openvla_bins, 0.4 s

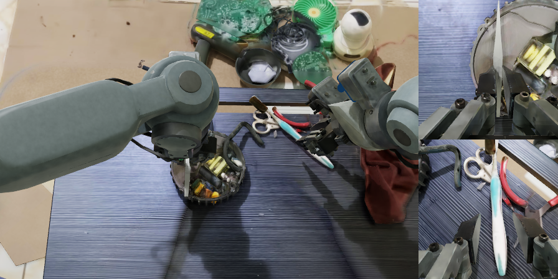R 164 -6 1008, -35 9 93, 72 -61 33, 36. L -35 39 987, 0 30 95, 100 3 -1, 8. Camera 929, 0 -47 -88

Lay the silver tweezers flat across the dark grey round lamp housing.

129 132 136 128 126 125 89 130 128 128 128 128 128 0
